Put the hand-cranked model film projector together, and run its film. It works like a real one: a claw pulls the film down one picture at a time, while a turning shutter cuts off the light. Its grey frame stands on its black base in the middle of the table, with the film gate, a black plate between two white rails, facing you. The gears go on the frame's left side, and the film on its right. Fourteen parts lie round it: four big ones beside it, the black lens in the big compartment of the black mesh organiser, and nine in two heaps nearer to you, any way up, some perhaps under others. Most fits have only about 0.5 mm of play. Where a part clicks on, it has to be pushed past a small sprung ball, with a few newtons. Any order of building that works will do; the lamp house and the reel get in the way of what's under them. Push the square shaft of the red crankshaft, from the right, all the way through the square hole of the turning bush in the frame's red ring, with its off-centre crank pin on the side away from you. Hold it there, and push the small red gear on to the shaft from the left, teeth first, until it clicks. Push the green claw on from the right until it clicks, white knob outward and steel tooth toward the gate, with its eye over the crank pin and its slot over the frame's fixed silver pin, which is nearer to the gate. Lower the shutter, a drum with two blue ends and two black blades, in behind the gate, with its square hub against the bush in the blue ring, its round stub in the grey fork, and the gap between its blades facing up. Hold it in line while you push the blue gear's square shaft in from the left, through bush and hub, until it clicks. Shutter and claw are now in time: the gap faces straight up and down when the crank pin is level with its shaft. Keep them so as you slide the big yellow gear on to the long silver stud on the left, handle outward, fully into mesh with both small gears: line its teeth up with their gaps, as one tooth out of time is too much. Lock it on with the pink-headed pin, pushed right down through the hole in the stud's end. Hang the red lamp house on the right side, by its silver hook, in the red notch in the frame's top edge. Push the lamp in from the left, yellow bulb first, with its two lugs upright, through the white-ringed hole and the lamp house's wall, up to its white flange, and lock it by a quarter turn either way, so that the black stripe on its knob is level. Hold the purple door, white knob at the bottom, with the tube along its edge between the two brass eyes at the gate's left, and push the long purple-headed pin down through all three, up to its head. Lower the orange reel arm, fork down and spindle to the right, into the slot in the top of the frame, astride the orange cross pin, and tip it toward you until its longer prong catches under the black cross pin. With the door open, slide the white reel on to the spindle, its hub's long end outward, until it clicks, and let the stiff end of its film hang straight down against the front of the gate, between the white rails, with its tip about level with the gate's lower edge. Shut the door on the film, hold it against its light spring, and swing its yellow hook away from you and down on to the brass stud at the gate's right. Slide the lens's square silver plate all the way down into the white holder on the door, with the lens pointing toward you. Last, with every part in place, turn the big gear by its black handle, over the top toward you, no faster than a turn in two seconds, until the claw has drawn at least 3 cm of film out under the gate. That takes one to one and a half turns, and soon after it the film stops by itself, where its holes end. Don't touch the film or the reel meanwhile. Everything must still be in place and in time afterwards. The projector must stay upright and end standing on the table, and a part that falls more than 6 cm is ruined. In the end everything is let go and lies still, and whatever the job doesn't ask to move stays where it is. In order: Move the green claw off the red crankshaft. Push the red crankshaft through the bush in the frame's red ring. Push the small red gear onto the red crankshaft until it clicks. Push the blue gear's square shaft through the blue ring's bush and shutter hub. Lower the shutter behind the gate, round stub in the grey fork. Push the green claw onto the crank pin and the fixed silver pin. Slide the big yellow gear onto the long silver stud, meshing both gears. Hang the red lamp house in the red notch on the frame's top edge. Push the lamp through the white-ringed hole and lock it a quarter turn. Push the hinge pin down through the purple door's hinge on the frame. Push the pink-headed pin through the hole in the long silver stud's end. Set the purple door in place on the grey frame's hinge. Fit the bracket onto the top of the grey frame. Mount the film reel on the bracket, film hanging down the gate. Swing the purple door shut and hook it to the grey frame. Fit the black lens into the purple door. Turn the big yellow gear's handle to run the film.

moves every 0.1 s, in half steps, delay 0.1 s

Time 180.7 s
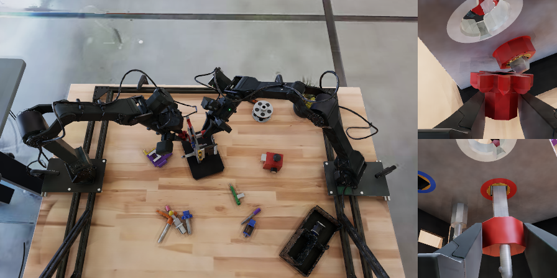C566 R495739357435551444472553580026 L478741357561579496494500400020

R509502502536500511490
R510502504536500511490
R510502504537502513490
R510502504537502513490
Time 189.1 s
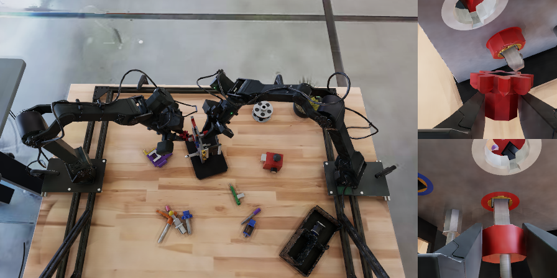C566 R496739357434559454469534589026 L479740356562578495493500400020

R509502505534502513490 L497502503
R509500505534502513490
R510500507536502511490
R507498507536502511490
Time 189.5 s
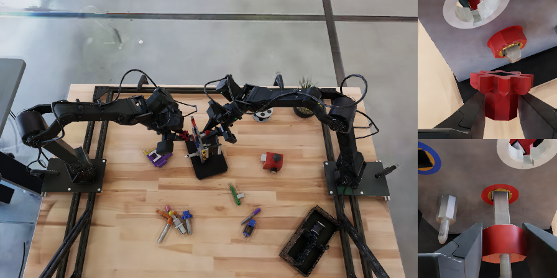C566 R497739357429562467467512594026 L479740357562578495493499400020

R509500505520502508490
R510500507507502504490
R512500505
R510500504
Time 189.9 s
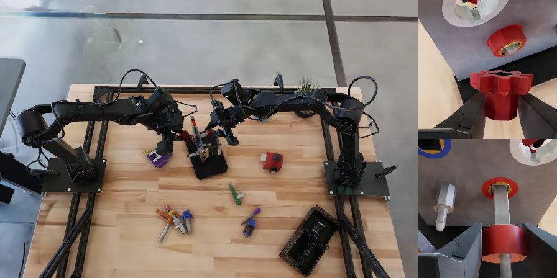C566 R499739358426563475467498594026 L479740357562578495493499400020

R510500504
R509498505
R509500505
R510500504
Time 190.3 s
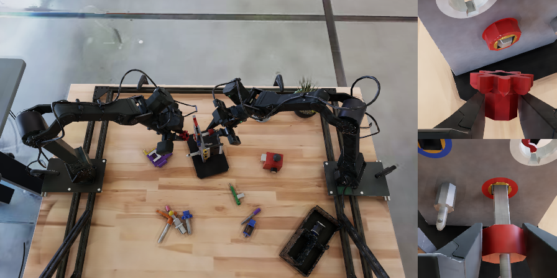C566 R500739359426562475467498594026 L479740357562578495493499400020

R512500505
R513502507
R512500505
R512500505
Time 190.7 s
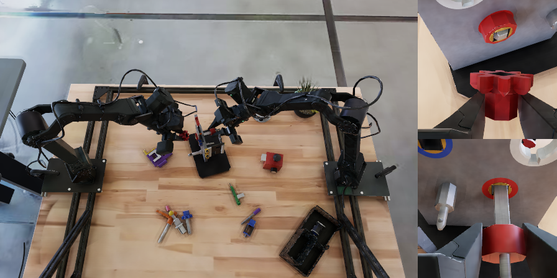C566 R502739359426562476467498594026 L478740357562578495493499400020

R509500502
R504500501
hold
hold
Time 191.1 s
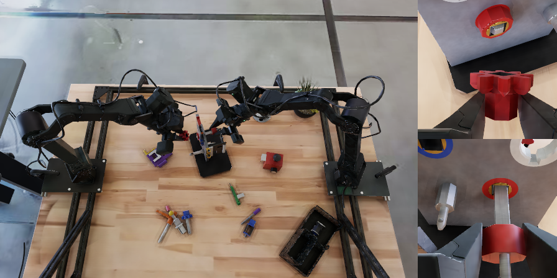C566 R503739360426562476467498595026 L478740357562578495493499400020

L499508483505506507490
L496516469506510514490
L492526449512516522490
L488532442517520526490
L486530438519524526490
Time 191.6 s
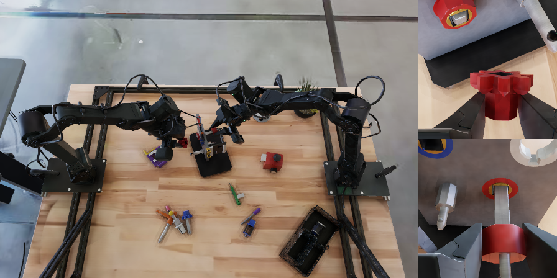C566 R503739360426562476467498595026 L477744348551586496482506402020

L485524443519522523490
L496518439518520522490
L506514435516520521490
L520508434515516514490
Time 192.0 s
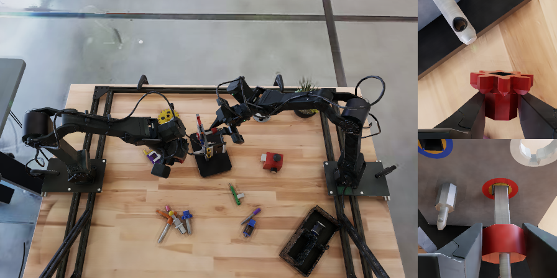C566 R503739360426562476467498595026 L475748337538593500467513407020

L526506434512512508490
L527506441510510507490
L527504438509508505490
L526504437507506504490
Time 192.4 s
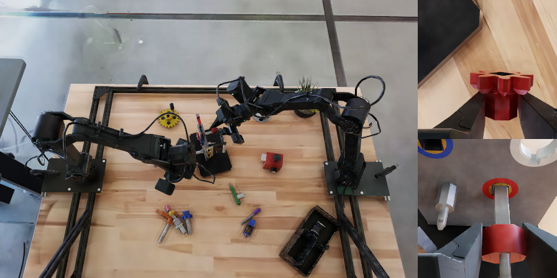C566 R503739360426562476467498595026 L480750324531595505456519412020

L524502441506506503490
L519502452504506501490
L513510466
L509514473503502500490
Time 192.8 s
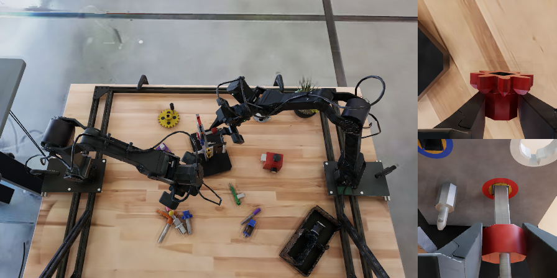C566 R503739360426562476467498595026 L484750315530595507453521414020

L508516480
L508514483503502500490
L504508490
L501508496
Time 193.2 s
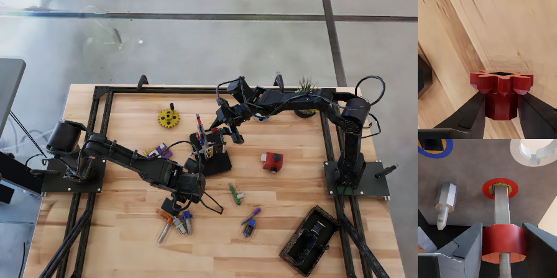C566 R503739360426562476467498595026 L485753311530595508452523415020

L501510499
L500512500
L500510500
L500510500
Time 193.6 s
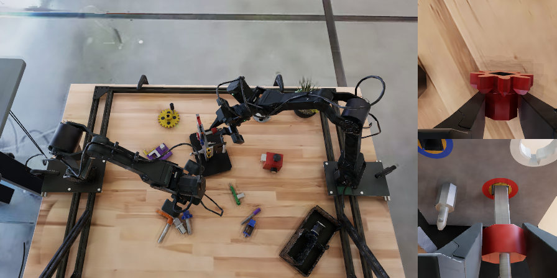C566 R503739360426562476467498595026 L486755310530595508452523415020

L500512500
L501510499
L499506499
hold
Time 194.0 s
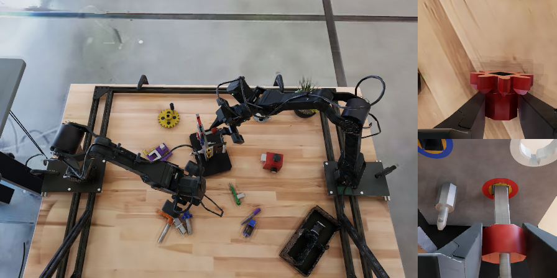C566 R503739360426562476467498595026 L486757310530595508452523415020

hold
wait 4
R499500499487500496490 L500500500500500500514
R500502497474502493490 L500498500500500500510
R496496499469502493490 L501498499500500500508
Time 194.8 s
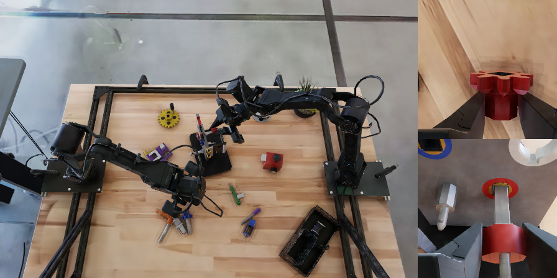C566 R503739360427562471468506595026 L486757310530595509452523415029

R496500496467502491490
R494498495467500491490 L492492503
R493498496467500491490 L480488506
R494498497480500495490 L485490505
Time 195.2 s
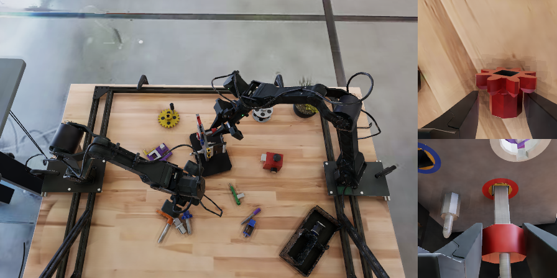C566 R503739359430559460471527592026 L485756310530595509452523415029

R494498497484500496490 L485492505
R494498497484500496490 L480488506496500499500
R493498499480498495490 L476484508
R496498499484498496490 L483488506497500497500
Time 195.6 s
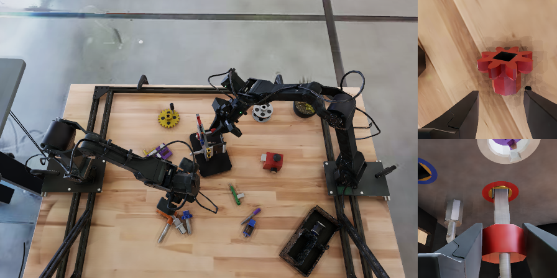C566 R502739359432556453472540588026 L481753312531595508453522415029

R494498497484500496490 L483492504491500492500
R496500499483500495490 L480494506485500489500
R494498497481498497490 L479492508482502487500
R496498499486498498490 L486492506487502488500
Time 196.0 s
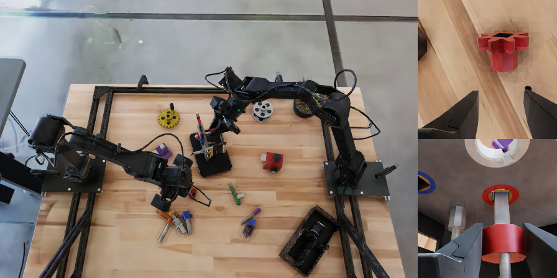C566 R502739358434552445474552581026 L477751313537593500455518413029

R494498497487500496490 L487494505488500489500
R494498497486500495490 L487496502488500489500
R493498499484500496490 L485498502490502488500
R494498500487500496490 L487498502490502488500
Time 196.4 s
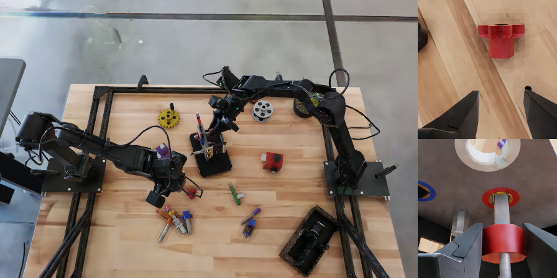C566 R501739358435549441476560576026 L474750314544590493456515412029

R496498499489500498490 L490498502490502491500
R494500497491500498490 L493498502490502488500
R490500496491498498490 L494502500488504484500
R487498496491498498490 L496504499487504482500
